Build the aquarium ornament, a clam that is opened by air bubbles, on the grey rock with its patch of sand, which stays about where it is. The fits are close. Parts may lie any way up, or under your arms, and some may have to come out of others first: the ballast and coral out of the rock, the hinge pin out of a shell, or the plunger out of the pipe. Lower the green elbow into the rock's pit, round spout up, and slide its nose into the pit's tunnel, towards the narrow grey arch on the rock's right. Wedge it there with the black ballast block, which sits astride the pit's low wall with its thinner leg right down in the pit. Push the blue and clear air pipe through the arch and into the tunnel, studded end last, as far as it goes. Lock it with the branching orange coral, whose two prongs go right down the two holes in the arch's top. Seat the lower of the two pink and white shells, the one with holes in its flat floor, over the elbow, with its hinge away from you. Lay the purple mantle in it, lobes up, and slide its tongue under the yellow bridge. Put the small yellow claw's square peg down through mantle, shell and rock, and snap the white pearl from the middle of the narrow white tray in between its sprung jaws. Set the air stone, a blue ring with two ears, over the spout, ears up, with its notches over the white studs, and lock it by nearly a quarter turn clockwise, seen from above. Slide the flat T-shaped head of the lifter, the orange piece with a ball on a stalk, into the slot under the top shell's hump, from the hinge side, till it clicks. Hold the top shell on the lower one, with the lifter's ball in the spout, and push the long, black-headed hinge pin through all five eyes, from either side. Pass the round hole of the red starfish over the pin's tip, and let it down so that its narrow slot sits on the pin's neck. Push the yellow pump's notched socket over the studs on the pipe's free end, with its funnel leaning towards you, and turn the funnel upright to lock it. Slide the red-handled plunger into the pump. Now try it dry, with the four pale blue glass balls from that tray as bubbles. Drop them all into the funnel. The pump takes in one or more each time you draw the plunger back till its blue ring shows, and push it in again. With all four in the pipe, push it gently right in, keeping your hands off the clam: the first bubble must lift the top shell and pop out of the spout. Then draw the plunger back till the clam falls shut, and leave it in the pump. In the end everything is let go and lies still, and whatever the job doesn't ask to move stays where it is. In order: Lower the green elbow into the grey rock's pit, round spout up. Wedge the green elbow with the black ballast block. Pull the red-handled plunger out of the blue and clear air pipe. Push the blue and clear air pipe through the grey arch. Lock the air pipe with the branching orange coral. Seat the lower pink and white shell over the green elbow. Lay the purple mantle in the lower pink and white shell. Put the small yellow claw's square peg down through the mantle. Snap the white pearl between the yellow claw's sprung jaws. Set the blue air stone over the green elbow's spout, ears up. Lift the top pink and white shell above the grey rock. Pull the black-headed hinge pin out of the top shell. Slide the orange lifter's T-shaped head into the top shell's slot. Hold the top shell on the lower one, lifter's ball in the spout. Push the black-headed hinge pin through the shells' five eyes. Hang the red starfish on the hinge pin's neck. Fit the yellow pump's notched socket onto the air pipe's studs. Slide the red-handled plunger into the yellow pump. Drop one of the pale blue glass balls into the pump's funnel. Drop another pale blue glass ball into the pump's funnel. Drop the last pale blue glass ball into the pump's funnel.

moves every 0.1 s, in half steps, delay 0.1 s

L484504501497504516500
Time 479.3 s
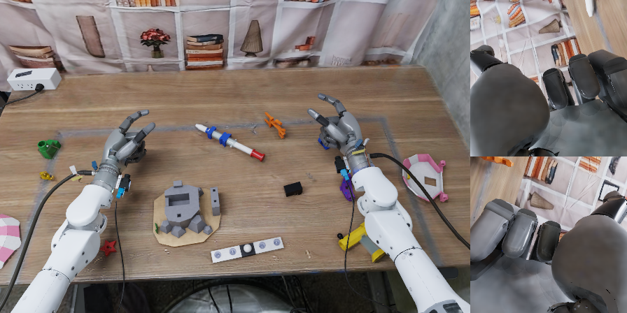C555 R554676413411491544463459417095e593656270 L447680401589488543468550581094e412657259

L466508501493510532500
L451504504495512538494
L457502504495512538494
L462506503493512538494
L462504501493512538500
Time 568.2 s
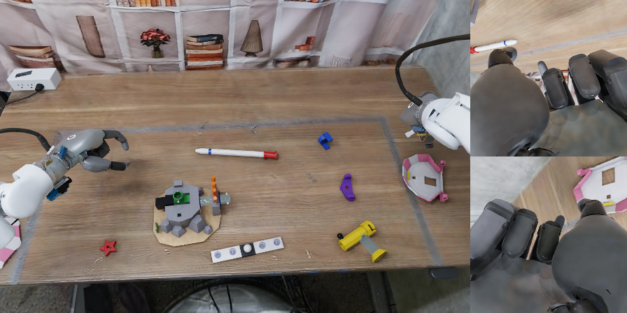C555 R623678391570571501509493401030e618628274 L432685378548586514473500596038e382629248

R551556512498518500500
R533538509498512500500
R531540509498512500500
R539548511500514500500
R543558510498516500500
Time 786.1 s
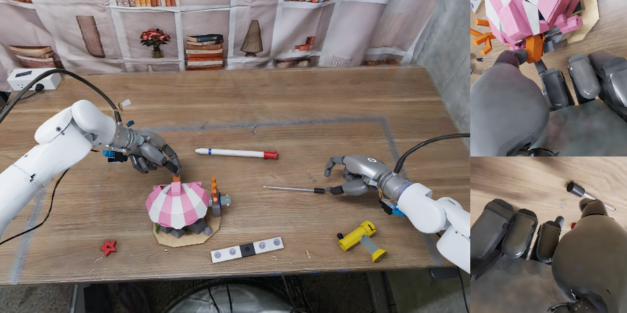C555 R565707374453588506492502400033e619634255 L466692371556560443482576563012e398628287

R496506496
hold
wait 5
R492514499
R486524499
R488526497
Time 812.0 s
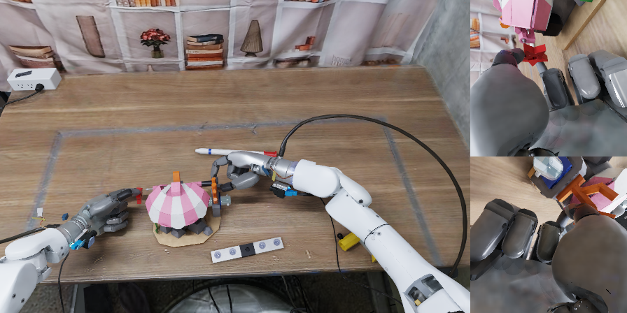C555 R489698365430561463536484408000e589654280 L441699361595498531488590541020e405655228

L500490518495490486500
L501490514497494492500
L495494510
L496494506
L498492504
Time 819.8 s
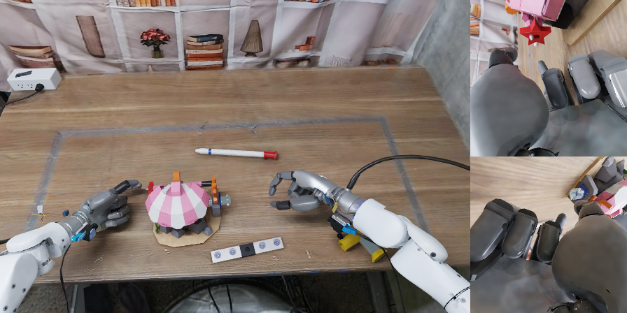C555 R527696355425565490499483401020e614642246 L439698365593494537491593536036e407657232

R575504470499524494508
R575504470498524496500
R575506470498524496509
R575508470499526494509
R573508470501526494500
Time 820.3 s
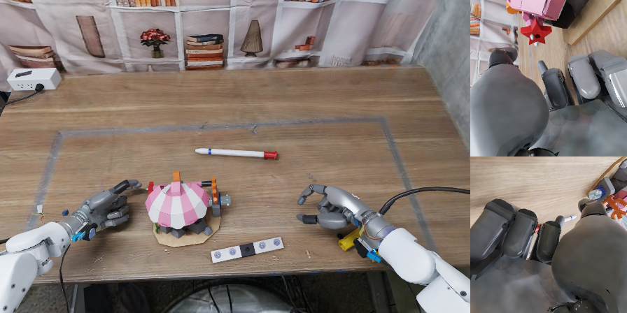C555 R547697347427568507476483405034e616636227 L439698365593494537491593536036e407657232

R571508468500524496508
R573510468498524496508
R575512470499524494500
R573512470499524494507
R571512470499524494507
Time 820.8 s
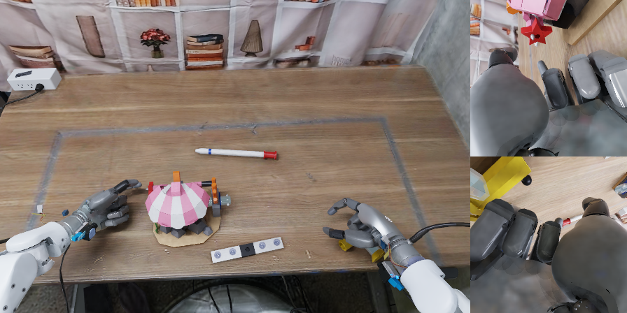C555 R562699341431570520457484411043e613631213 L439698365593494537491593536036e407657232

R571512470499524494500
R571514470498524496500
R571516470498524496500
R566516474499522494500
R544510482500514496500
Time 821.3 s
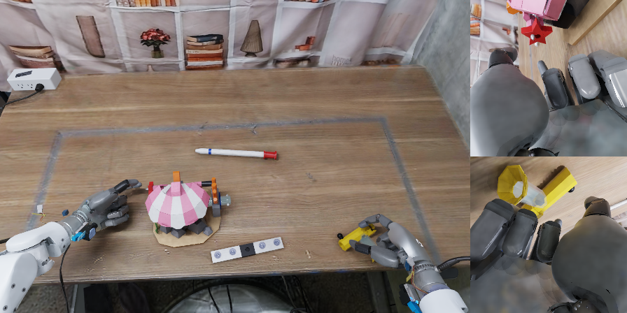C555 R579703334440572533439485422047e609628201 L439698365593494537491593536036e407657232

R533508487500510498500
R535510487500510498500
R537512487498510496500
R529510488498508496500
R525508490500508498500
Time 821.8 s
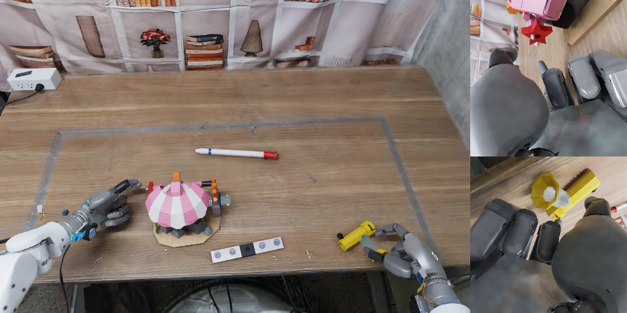C555 R587705330444573539432486428047e606627197 L439698365593494537491593536036e407657232

R521506492500506498500
R519506494498506498500
R517506493
R517504493500504498500
R519504494500506498500
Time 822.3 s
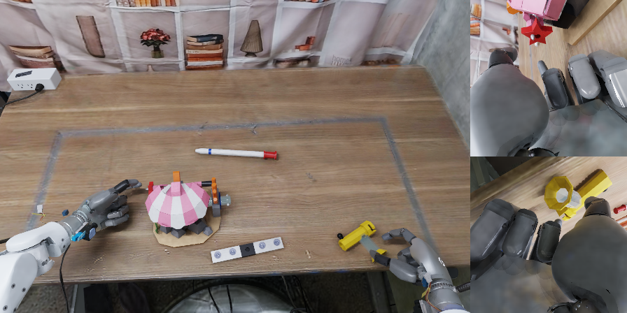C555 R591706329447574541428486432047e605626196 L439698365593494537491593536036e407657232

R512504495
R506502499
hold
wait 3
R496512506
R487522511
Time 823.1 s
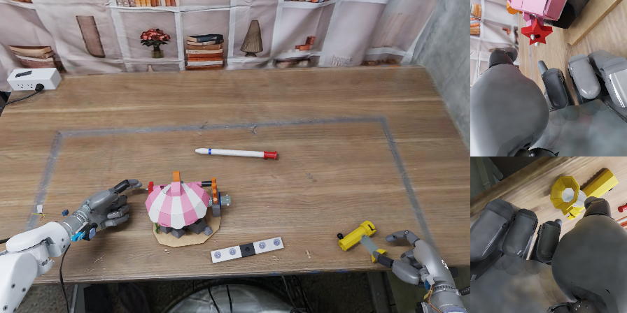C555 R593707328448574542426487434047e604627195 L439698365593494537491593536036e407657232

R485522511
R487518511
R491516509
R491514509
R494510505
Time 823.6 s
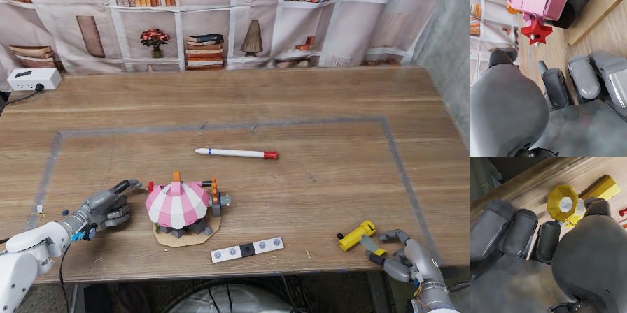C555 R590711330449574542426487434047e603630198 L439698365593494537491593536036e407657232

R494510505
R494512505
R493512507
R496510506
R498504504500500500466
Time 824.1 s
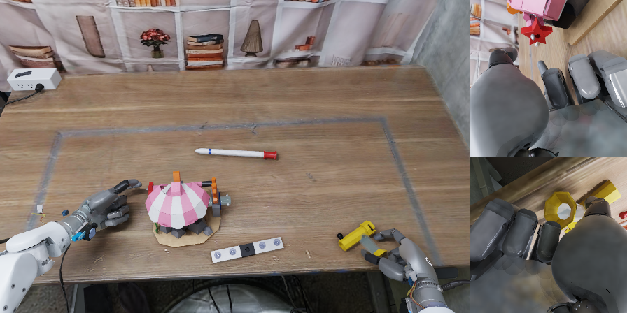C555 R588713332448574542426487434047e603632199 L439698365593494537491593536036e407657232

R500502502500500500466
R500502500500500500488
R500502500500500500493
R500502500500500500493
R500502500500500500493
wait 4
R492480501502496500490 L514472499514510501500
R484458505502490498490 L530446499526522502500
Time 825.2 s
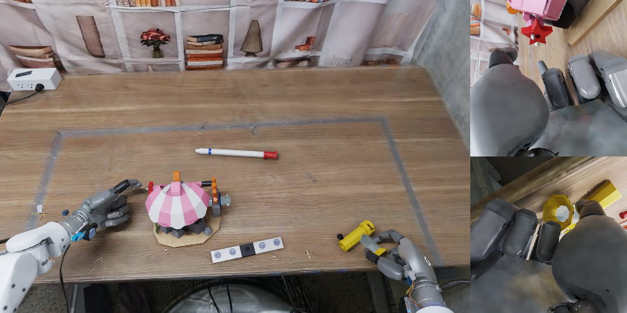C555 R588713332448574542427487433025e603633200 L440697365593493536492592538036e407657232

R463444515506480495490 L536444497530526503500
R450442522513474493490 L536450497528526502500
R440450523513470493490 L534458499526524504500
R440456521513470491490 L532460501526524504500
R454466518510478495490 L522476500518516502500
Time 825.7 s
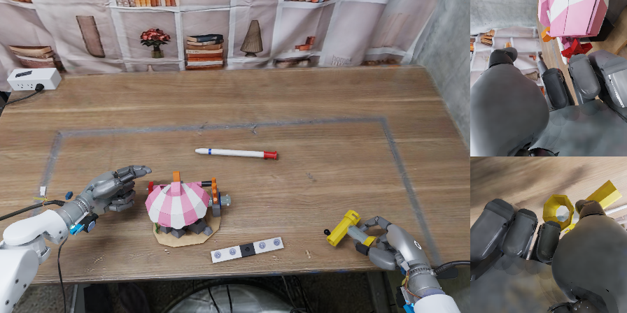C555 R577703335445575536441495419025e608629202 L449682365599489512501579562036e404655235

R452464520510478495490 L520478502516516501500
R446462521511474493490 L526472498520520504500
R454464518510478495490 L522474502518516502500
R452464520510478495490 L522476502518516502500
R444462521511474493490 L526476500522520502500
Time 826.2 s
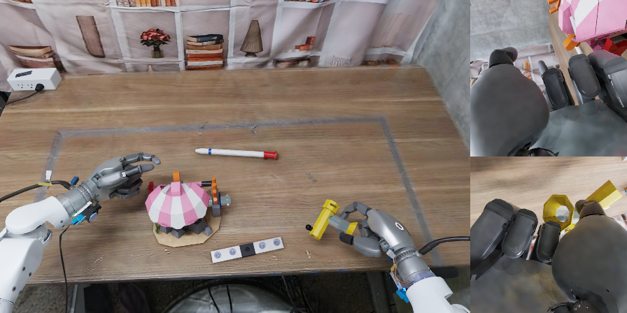C555 R565696339442576530458505409025e613628209 L455674364599490494511567574037e404655242

R454464520510478495490 L522478502518516502500
R452464518510478495490 L522478504518514502505
R444462519511472493490 L528476502522520502505
R452464518510478495490 L524478504518516502500
R454464520510478495490 L522480506518514502500
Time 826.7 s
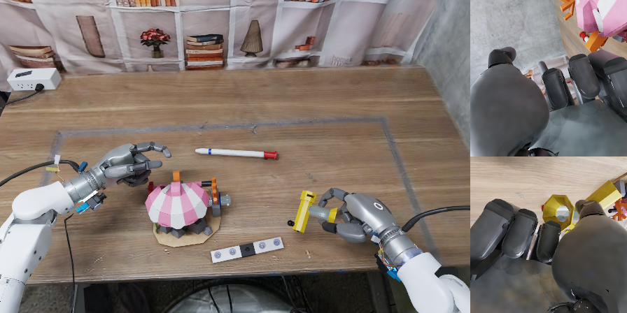C555 R553689343441577524479514403025e618628218 L461667364597495477523552582040e406655251

R444464519511472493490 L526478500522520502500
R452464518510476495490 L524482502516516501500
R454466518510478495490 L522482506518516502500
R444464519511474493490 L528482502522520502500
R452464518510478495490 L524484506518514502500
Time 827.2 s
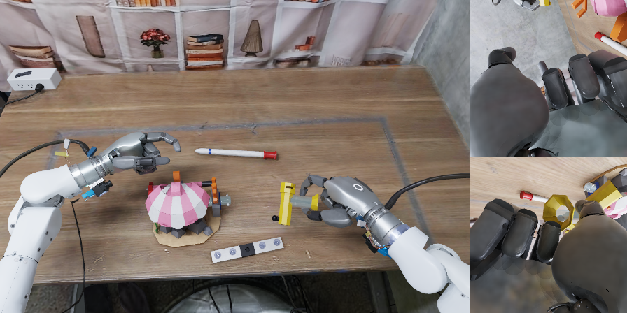C555 R539681347442580516504523403025e622627231 L468662363591503460537536586040e410654263

R452464518510478497490 L524486506518514502500
R444466517510472495490 L526488502522520504500
R452466518508478495490 L524488504518516502500
R454466520508478495490 L509494507506506501500
R444462519511472493490 L500502504e485488509
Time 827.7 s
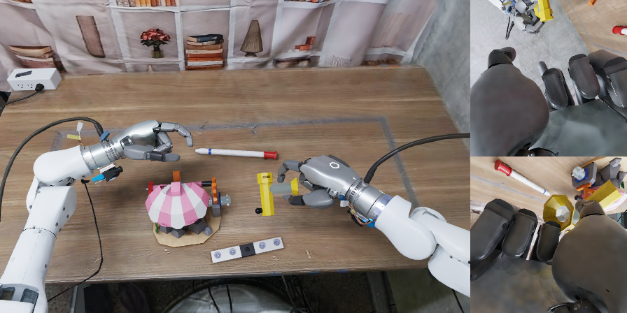C555 R528675351443582510524528407025e624627246 L473658364586511450547524585040e414652274

R452464518510478495490e490518551 L498504502e482488502
R450464518510478497490e484528551 L500510500
R440462517510472495490 L502508498
R452462520510478497490 L500504500
R452462520510478497490
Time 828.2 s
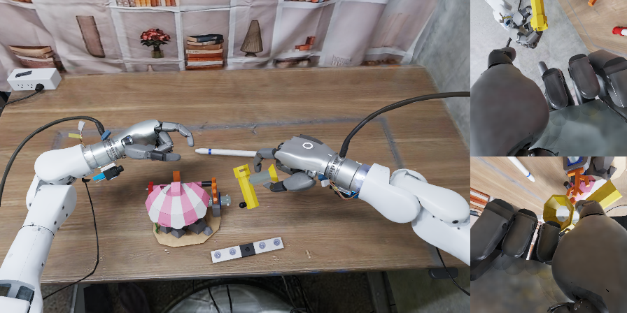C555 R516667355446584505544534417025e620630262 L474659364586511449547525585040e412650275

R442464517511472493490
R450462518510478495490 Le486490503
R452462520510478497490 Le486488503
R450468516510476495490 L502506498
R452462518510478495490
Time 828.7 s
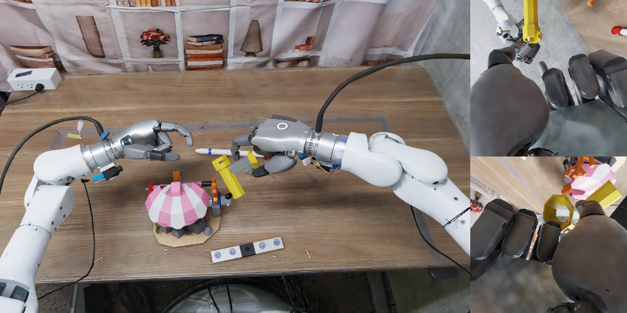C555 R506662358450587501561536429025e615633276 L473659364586510450547525585040e411649275

R473474514506488499490
R477480510504490498490
R475484506504488498490
R473476506506488499490
R479482506504490498490
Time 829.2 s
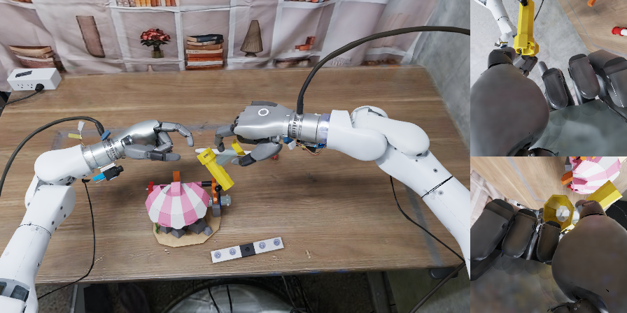C555 R498657361453588499571537439025e608634287 L473659364586510450547525585040e410649275

R482484504504492500490 Le488490503
R484486505504494500490 Le488490503
R486486505504494498490 L502506496
R484486503502492498490
R484486503502492500490
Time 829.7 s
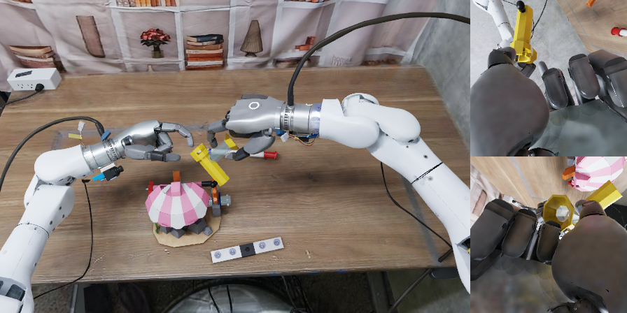C555 R495655362455589499575536444025e604634292 L473659364586511450547525585040e409648275

R490490501 L500496502
R496492500
R498494498
R496494498
R496494498
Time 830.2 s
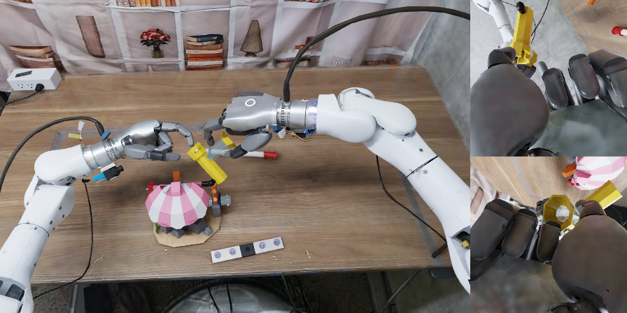C555 R494654363455589498576537446025e603633295 L473659364586510450547525585040e409648275

R496494498
R496494498
R498494498
R498494498
R500496500
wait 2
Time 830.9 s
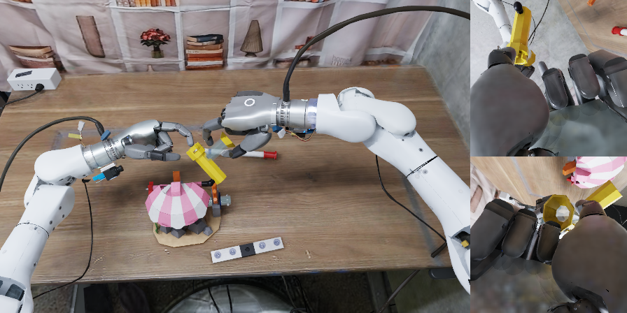C555 R493653362455589498576537446025e603633295 L473659364586510450547525585040e409648275

hold
L519504486500498498500
L537508471500496496500
L550512460
L545508464
L534504475500502498500
L528504480
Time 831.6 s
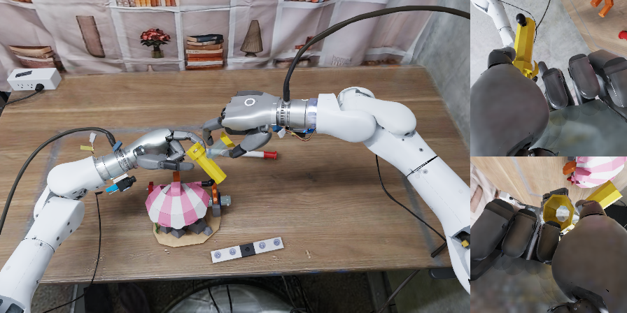C555 R493653362455589498576537446025e603633295 L482660358587509452545524586040e408652268

L525502484
L523500484
L519502488
L515502489
L515502489
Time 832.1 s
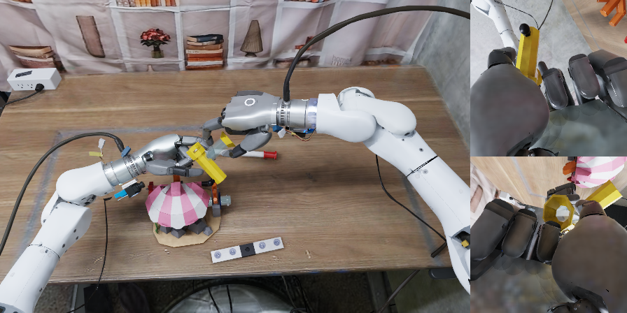C555 R493653362455589498576537446025e603633295 L487660356587508452546523586040e409653265

L517502489
L517502489
L511502491
L506502495500500500474
L502500498500500500474
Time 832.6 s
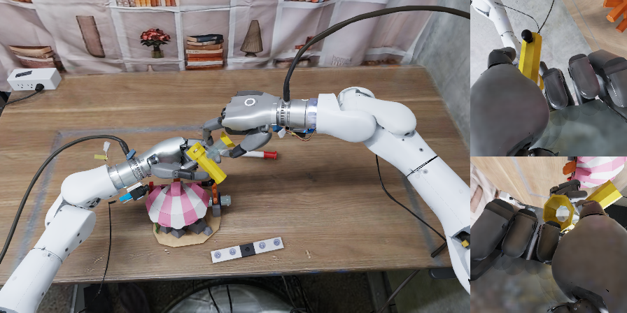C555 R493653362455589498576537446025e603633295 L489661354587508452546523586034e409653264

L502500496500500500490
L502500496500500500494
L502500496500502500494
L502498498500502500494
L502500498500502500504
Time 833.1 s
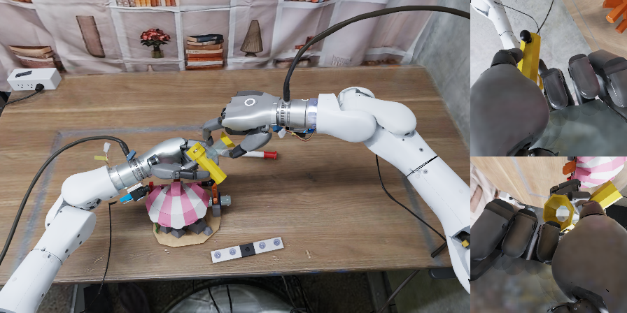C555 R493653362455589498576537446025e603633295 L489661354587508452545523586024e409654264

hold
hold
hold
R500502500500502500520
R500502500500502500520
R500500500500500500512
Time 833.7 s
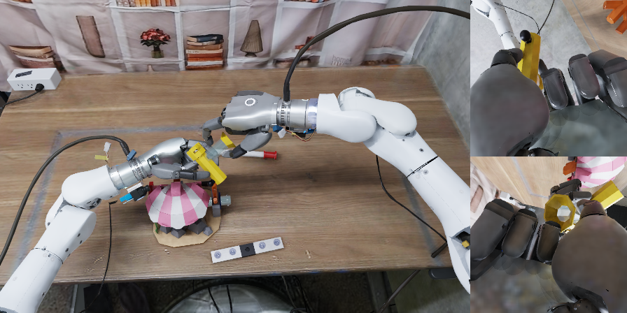C555 R493653362455589499575537446033e603633294 L490661354587508451546524586024e409654264

L498498504
L498498504
L498498504
hold
R502494498
R506484499
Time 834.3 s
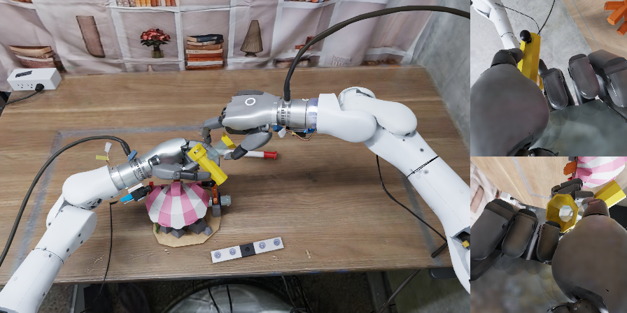C555 R494653362455589498575537446039e603633294 L490661354587508451546524586024e409654264

R514472501
R518464506
R522458506
R522452504
R514468503
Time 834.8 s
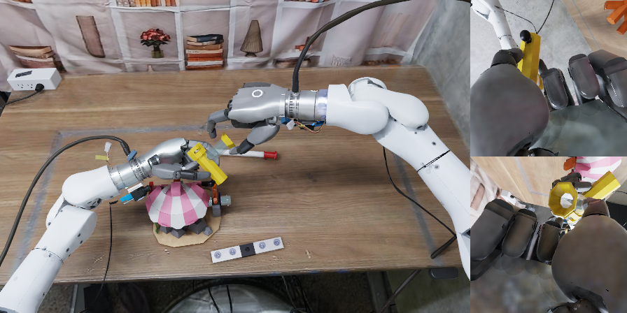C555 R497646362455589497576537446040e605630295 L490661354587508451546524586024e409654264

R506486504
hold
hold
L476482498502500500500
L452464496506500503500
L438454495508500505500
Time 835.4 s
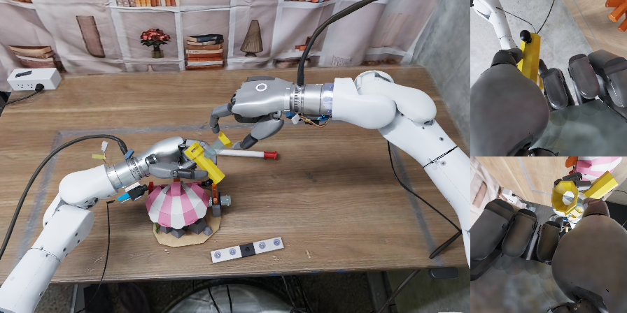C555 R498643362455589498575537446040e606629295 L487659354587509451546523586024e408653264

L462468497
R505508506 L462460499508500501500
R504510502 L452450496510502501500
R496498496 L440450497512502505500
R496496496 L464472499508502505500
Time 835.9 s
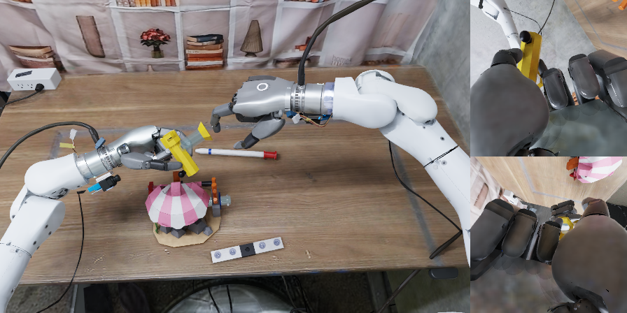C555 R499644363455590499575537446040e607628295 L474649353586514451546520587024e401648262

R496496498 L468476499515502507500
R498498498 L462474499521504510500
L483494509525504512500
L519522514527504512500
L549542510519506508500
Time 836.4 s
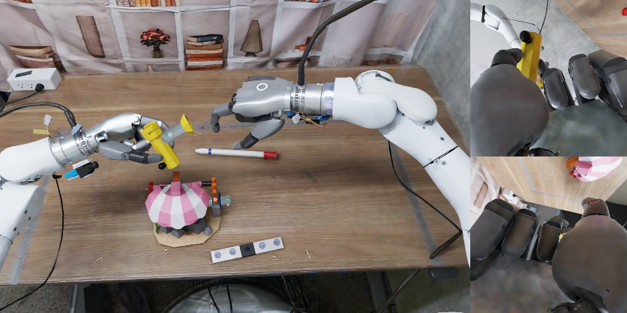C555 R499644363455589498575537446040e607628295 L469646354583532453547507588024e400645266

L557548509512504505500
L559550509508502505500
L536530503
L536528503504502500500
L548540506506502503500
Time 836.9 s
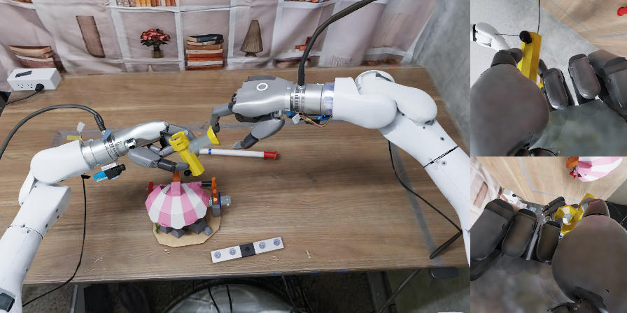C555 R499644363455589499575537446040e607628295 L479655356581538455549502587024e406648271

R496498498 L566552506504502502500
R495496494 L544536502
R514488505485504507500 L520516500
R533480515471510512500 L504508500
R543494532465516507500 L504506498
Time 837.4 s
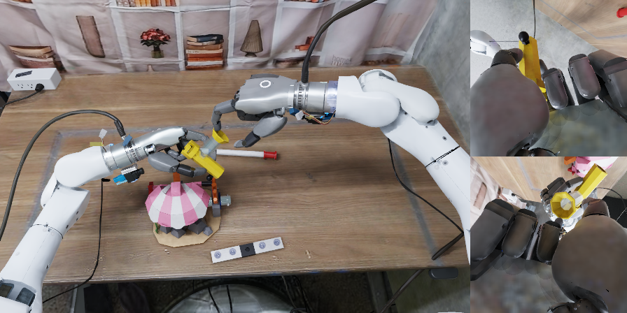C555 R501641363450586491572535440040e607628294 L487661357580540455549500587024e412650274

R541506536463518505500 L504504498
R534510529463516507500 L504504498
R532514525463514507500
R528520522461512505500
R524524520461512505500
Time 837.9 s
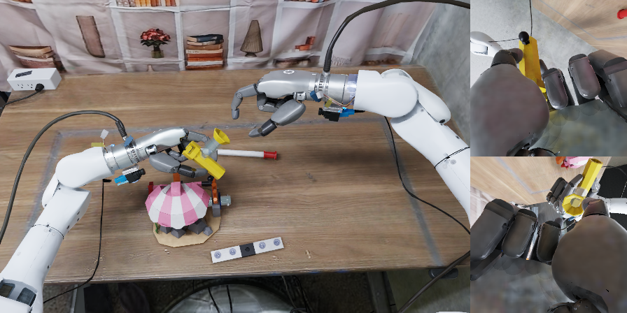C555 R509641369442576470562517423040e608627294 L488662357580540455549500587024e412650274

R519524516461512507500
R517526511461510507500
R515532507459508507500
R512532505459508507500
R508534503461506507500
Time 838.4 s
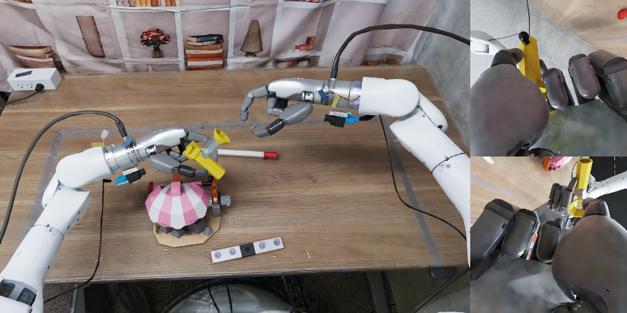C555 R512645371435559453556496417040e607629294 L488662357580540455549500587024e412650274

R504534498461506507500
R502534496459506507500
R501536494459504507500
R497536492459502509500
R495536492459502509500
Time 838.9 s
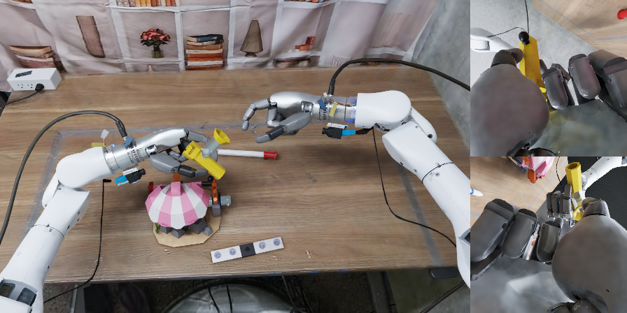C555 R512652370428532438555469422040e604633294 L488662357580540455549500587024e412650274

R491536489461502509500
R489534489461502511500
R487534487459502511500
R485534485459502511500
R481532484461500513500
